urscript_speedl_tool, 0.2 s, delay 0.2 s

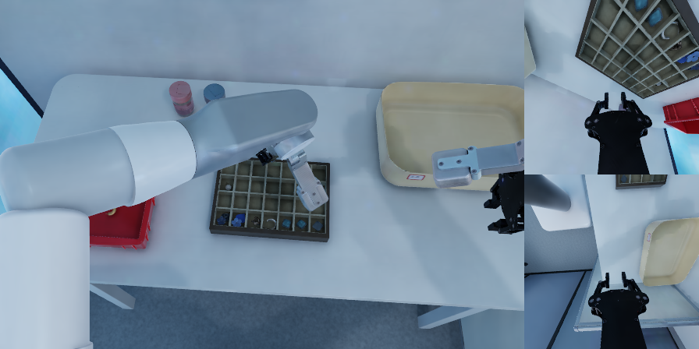R 353 593 231, 0 100 0, 7 0 100, 29. L 34 758 429, 1 94 35, -85 19 -50, 28. Camera 862, 0 89 45, 100 0 0

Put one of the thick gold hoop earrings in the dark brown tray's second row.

speedl(in_tool([0.000, 0.000, 0.000, 0.00, 0.00, 0.00]), a=5) # right
rq_move(147) # right
speedl(in_tool([-0.186, 0.234, -0.003, 0.12, -0.06, 0.89]), a=5) # left
rq_move(153) # left
